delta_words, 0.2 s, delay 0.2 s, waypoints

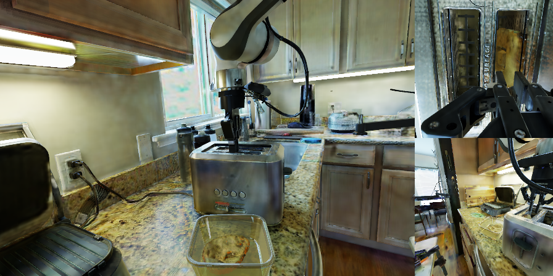R 66 139 578, -2 100 -6, -40 -6 -91, 19. Camera 341, -1 17 98, 100 8 0

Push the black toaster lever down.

R up 4 near 2 tipaway 0 close 1
